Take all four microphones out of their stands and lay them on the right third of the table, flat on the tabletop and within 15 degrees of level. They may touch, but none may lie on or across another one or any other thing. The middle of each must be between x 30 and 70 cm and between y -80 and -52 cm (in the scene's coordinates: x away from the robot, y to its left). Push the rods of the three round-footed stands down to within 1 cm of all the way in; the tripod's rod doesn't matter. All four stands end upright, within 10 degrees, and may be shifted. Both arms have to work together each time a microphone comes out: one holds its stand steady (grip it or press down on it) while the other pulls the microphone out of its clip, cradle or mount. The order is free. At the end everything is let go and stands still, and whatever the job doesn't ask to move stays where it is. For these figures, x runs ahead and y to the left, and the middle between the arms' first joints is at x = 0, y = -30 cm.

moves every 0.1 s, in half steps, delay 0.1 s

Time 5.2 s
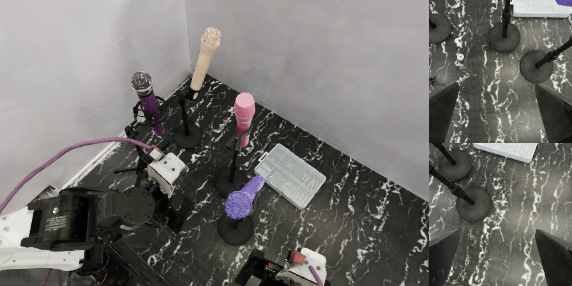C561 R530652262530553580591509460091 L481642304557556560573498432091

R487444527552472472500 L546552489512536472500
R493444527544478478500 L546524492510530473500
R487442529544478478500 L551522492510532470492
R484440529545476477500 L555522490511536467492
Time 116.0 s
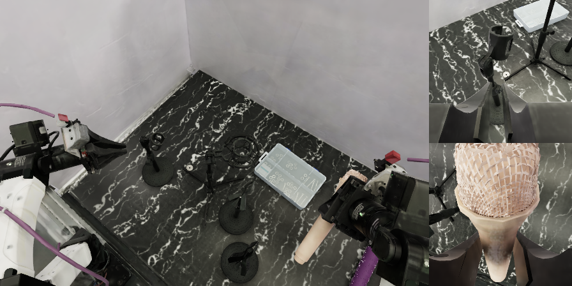C561 R562643287504580560586528457034 L445646335591521537536507407011

R539618452456506507490 L535458504487512489495
R543630444451506508490 L543454508489514488500
R538612450456506507490 L533458508490510490500
R541614448456506507490 L532462514491510491496
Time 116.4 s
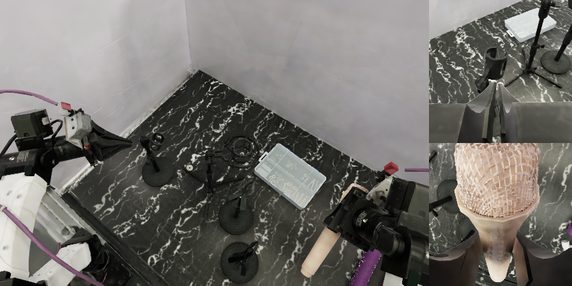C561 R568653281504588548585522452034 L451639335594519529529503404002

R539620445456506507490 L533466518491510491500
R540632436451506511490 L540468518493512490500
R535618445457506509490 L531476515493508493500
R537614449459506508490 L532480517495506494500
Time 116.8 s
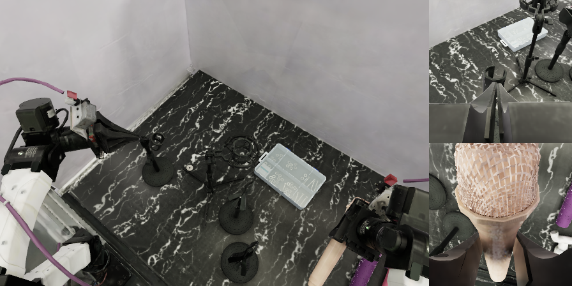C561 R573662275505593537583516447034 L457634337596516523523501403000

R535616445459506508490 L533488518493506493500
R538626443457506509490 L541492522493508493500
R532614449460506509490 L530500520491504494500
R535620453461506508490 L531506522489502495500
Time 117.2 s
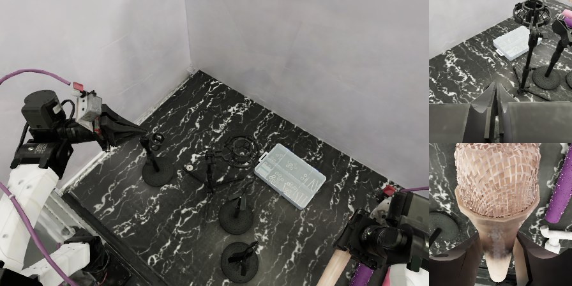C561 R578672269505597526582511444034 L462631339598512516516502401000

R530620453464506509490 L532512524489502495500
R530626449464504509490 L538516525489502495500
R524608455467504509490 L528520522489500495500
R521606460471504508490 L522520521490498497500
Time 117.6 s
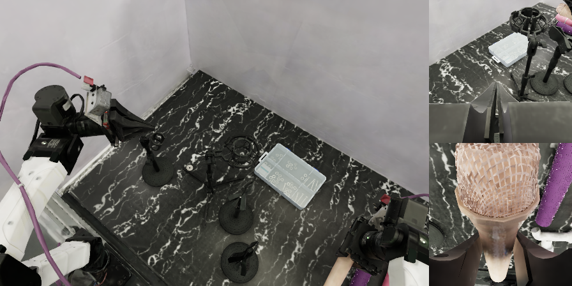C561 R583682266505599516581506441034 L468630340599510511511501401000

R514598465474504509490 L520516520490496497500
R509598464476502508490 L521516519490496497500
R509594464474502509490 L520520518490496497500
R506584464477502509490 L513518515490494497500
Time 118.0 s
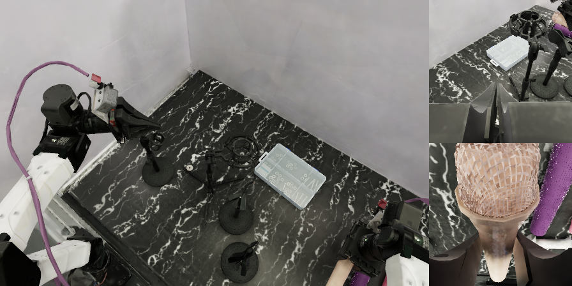C561 R585689264505599512580503440034 L471630342599508508508502400000

R503576466477504509490 L511520515490494500500
R499574464480504510490 L508518514490494500500
R497572465480504510490 L508520514490494500500
R494576465478502511490 L508518514490494500500
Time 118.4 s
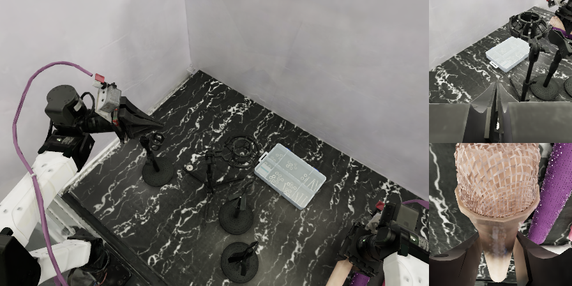C561 R587693264506599512580502440034 L472631342600507507506502400000

R494572465478502511490 L509516513490494500500
R494572465478502511490 L509516513489494498500
R493572463478504511490 L509516513489492498500
R492566461478504511490 L507516513490492500500
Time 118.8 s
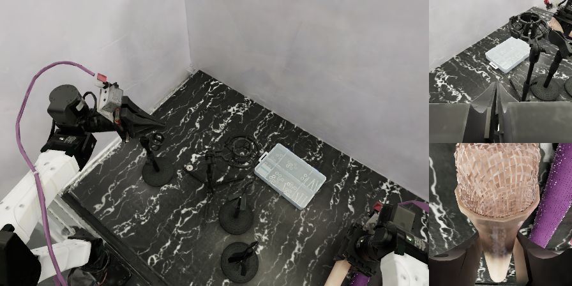C561 R587696265506599511580502440034 L473631342600507506505502400000

R492560461478504511490 L504518512488492501500
R492556461478504511490 L503520510488492501500
R492556461478504511490 L503520510487492499500
R492556461478504511490 L503520510486492501500
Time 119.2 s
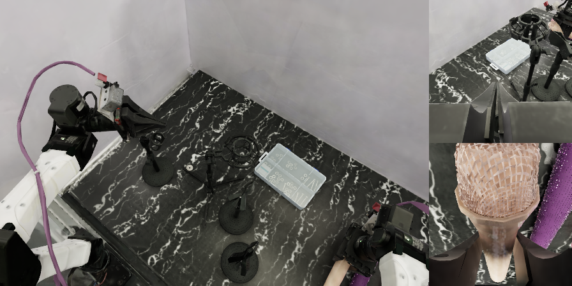C561 R587697265506599511580502440034 L474631342600506505505503400000

R492550461480504510490 L503518510488492501500
R493532470485502506490 L500512507491494501500
R494508485492500503490 L500508503493496500500
R496492495 L500506500
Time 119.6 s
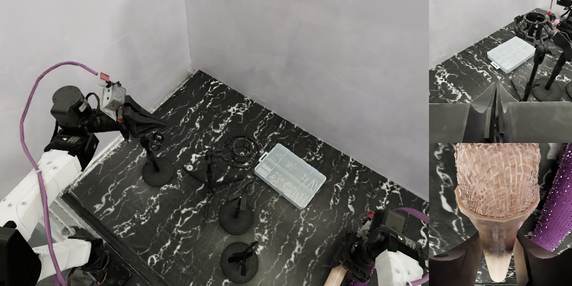C561 R587705260502600503579500439034 L474633344599507509509499400000

R497490500 L499504498
R497490500
R497490502
R498492504
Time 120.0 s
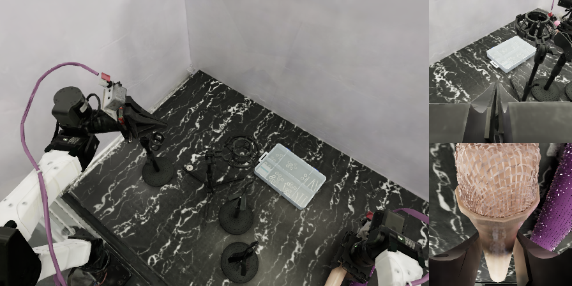C561 R586705259501600501579500439034 L474633344599507510510497401000

R501492504
R502492506
R502492506
R502492506
R502492506
R502504506 L500516497
R502514506 L501530494
R502522506 L501542494
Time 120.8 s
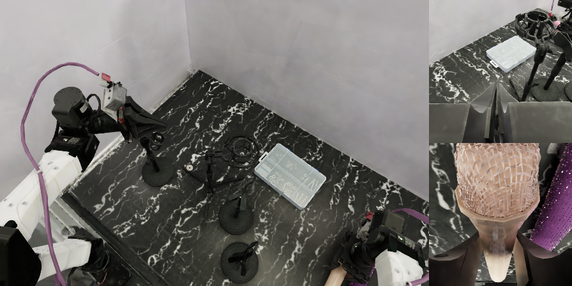C561 R586705259501600501579500439034 L474634344599507510510496401000

R500528503 L503540498
R500528503502500499520 L502544499498500501500
R497526500500500500520 L502554499487500502500
R496522498500500500519 L501574494470500507500
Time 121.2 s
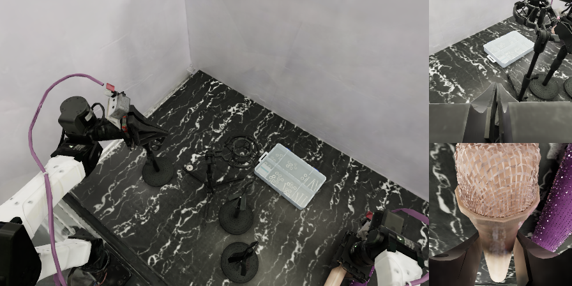C561 R587706260502600502579500439042 L474641343599508509510495401000

R496520498 L500600490454500508500
R495500496 L501612487453500510500
R496476498 L499620486453502510500
R497446500506500495500 L499618481456502507500
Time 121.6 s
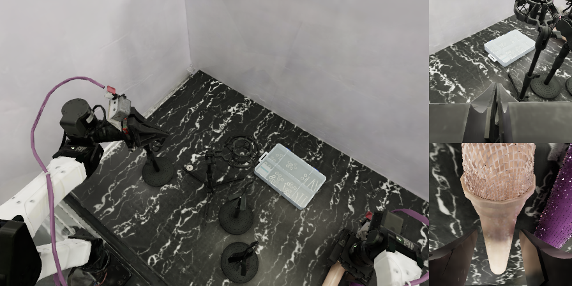C561 R587706260502600502579500439052 L474644343599508510510494401000

R498418501511500492500 L499614478459502508500
R499404506516500488500 L499604478462502505500
R497390510523500481500 L500600476463502507500
R492392513528502477500 L498606474460502507500
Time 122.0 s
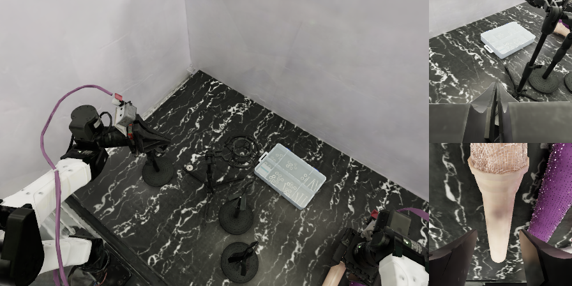C561 R587698260505600507579500439052 L473652343599509509510489401000

R490410510525502480500 L497612472456502507500
R480424517528502477500 L498608470451502508500
R479434525530504476500 L498610470447500509500
R478452528528504477500 L496606471443500509500
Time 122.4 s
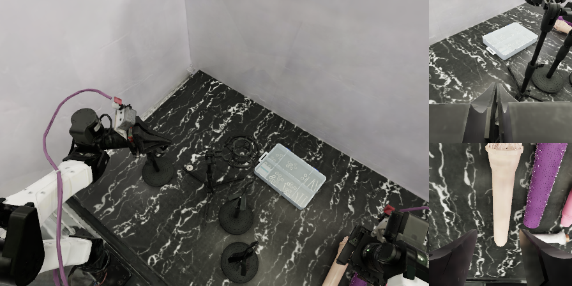C561 R585683261515597519580500440052 L474652343599508509509494401000

R482456533529504479500 L493604470444500511500
R495472531523506484500 L493578480459500508500
R504488522516506491500 L496552488472500506500
R510498517511508495500 L498526494485500503500
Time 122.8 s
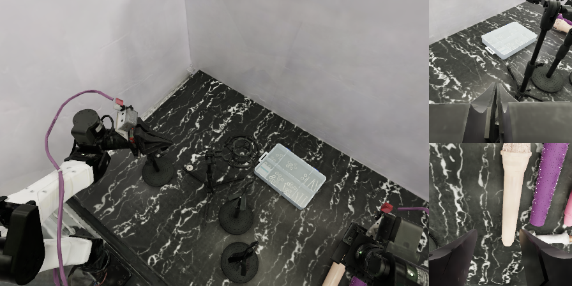C561 R581677263523593530581499441052 L474653342599508508509494401000

R508504511508506497500 L497506500496500501500
R505504511505506496500 L498482504502500499500
R504504509505504496500 L499452506506500498500
R504500509505504496500 L498450504506500498500
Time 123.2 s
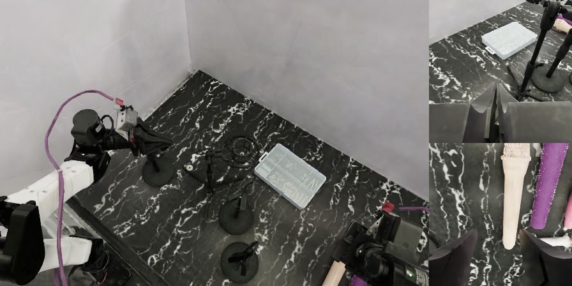C561 R581677264524592531580499440052 L474653342599508508509494401000

R505500506 L499426506509500499500
R501498504 L498414504509500499500
R500496503 L498416504509500499500
L497424502507500500525
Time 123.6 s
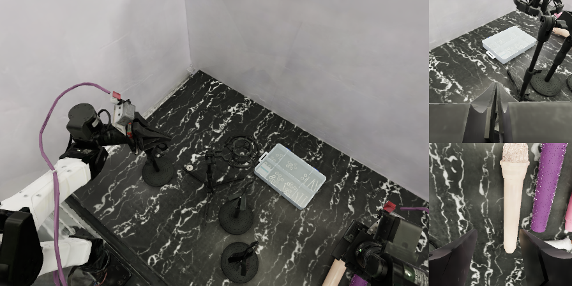C561 R582677265526591532579499438052 L475646343599508508509495401000

L497438502503500500525
L497446502502500499522
L497450502
L497456500
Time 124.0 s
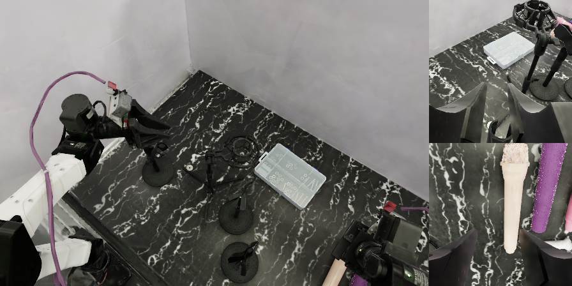C561 R582677266526591532579499438052 L475639343599508508509495401024

L497454500507500500526
L497450500507500500526
L496448501509500499519
L496450501509500499500
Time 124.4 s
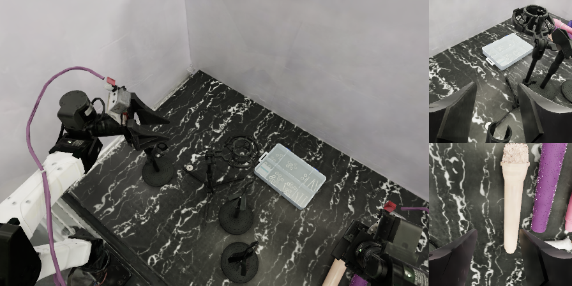C561 R582677266526591533579499438052 L475637343599508508509493401049

L497460500509500499500
L497464500509500499500
L496468498509500499500
L494468499510500500500
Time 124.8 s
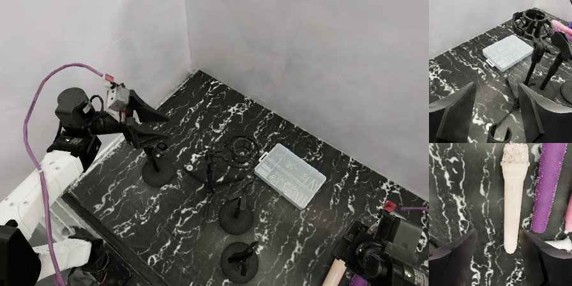C561 R582677266526591533579499438052 L475635343599508508509493401050

L496468498510500500500
L497468500510500500500
L496472501512500499500
L496484501509500499500
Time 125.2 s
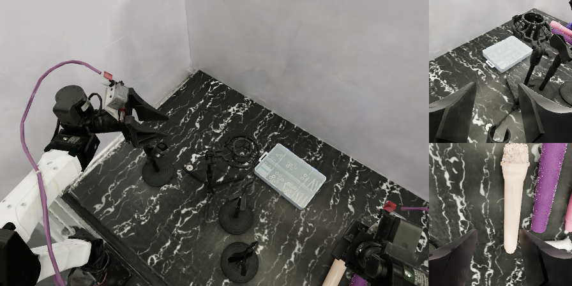C561 R582677266526591533579499438052 L475633343599508508509494401050

L497496502
hold
hold
hold
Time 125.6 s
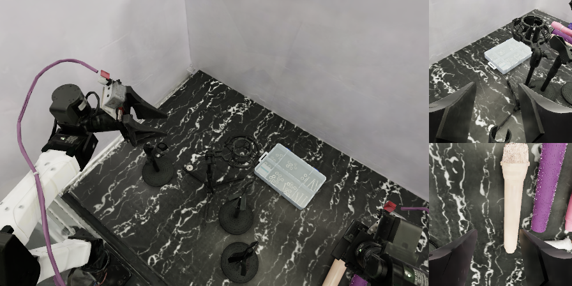C561 R582677265526591532579499438052 L474631343599507509509496400050

hold
hold
L501504502
L501506502
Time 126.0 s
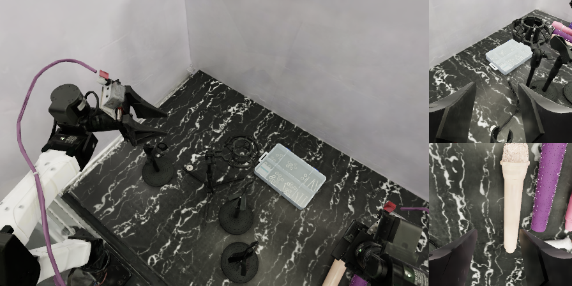C561 R582677265526591532579499438052 L474630343599507508509498400050

L501506502
L500506500
L500506500
L500506500
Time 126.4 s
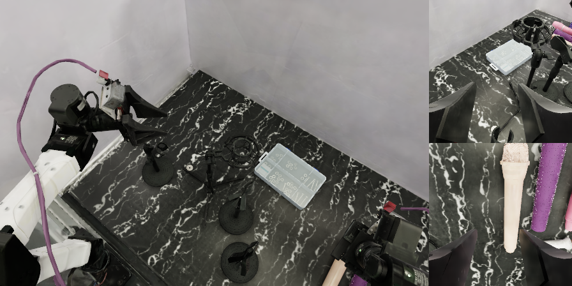C561 R582677265526591532579499438052 L474630343599507508509499400050

L500506500
L500506500
L500506500
L500506500
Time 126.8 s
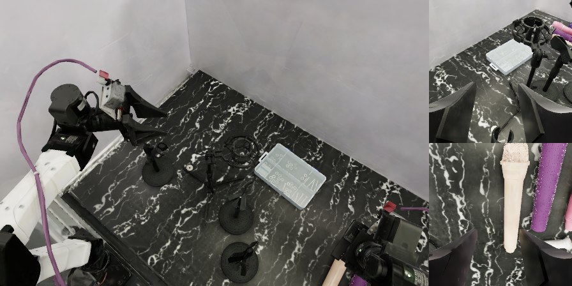C561 R582677265526591532579499438052 L474630343599507508509498400050

L500504500
L500504500
L500504500
L500504500
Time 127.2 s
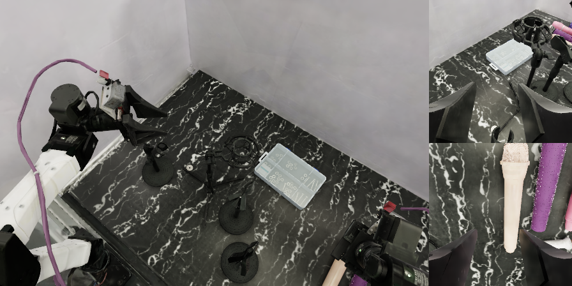C561 R582677265526591532579499438052 L474630343599507508509498400050

done
